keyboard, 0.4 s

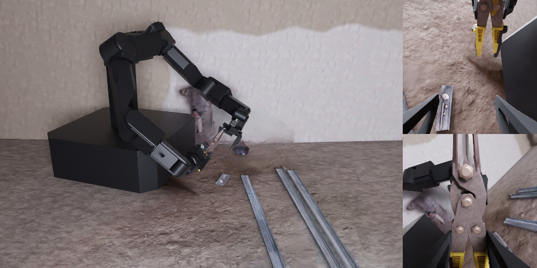R 28 648 1549, 57 -7 82, 70 56 -44, 43. L 110 665 1677, -51 69 -51, -86 -40 33, 74. Camera 878, 0 34 94, 100 0 0

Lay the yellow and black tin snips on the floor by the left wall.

R> d18 r13 w31 i7 e1 l3 x43 L> d2 r40 s12 k7 q3 j10
